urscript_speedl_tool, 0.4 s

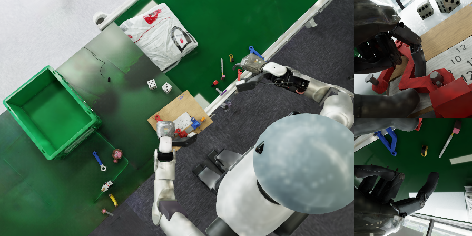R 304 1107 423, -25 97 2, -66 -18 73, 55, tips 96 90 104, 39 161 136, 15 103 70, -4 109 76, -20 105 68. L -26 1203 147, -2 100 1, 4 1 -100, 13, tips 91 -112 94, 40 -132 129, 15 -101 70, -3 -112 70, -17 -107 70. Camera 1236, -1 98 18, 100 1 0

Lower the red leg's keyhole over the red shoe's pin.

speedl(in_tool([0.000, 0.000, 0.000, 0.00, 0.00, 0.00]), a=5) # right
rq_move(89) # right
set_thumb([0.000, 0.000, 0.000]) # right
set_index([0.000, 0.000, 0.000]) # right
set_middle([0.000, 0.000, 0.000]) # right
set_ring([0.000, 0.000, 0.000]) # right
set_little([0.000, 0.000, 0.000]) # right
speedl(in_tool([0.003, 0.011, 0.000, 0.00, -0.01, -0.41]), a=5) # left
rq_move(255) # left
set_thumb([0.000, -0.002, -0.002]) # left
set_index([0.000, 0.000, 0.000]) # left
set_middle([0.000, 0.000, 0.000]) # left
set_ring([0.000, 0.000, 0.000]) # left
set_little([0.000, 0.000, 0.000]) # left
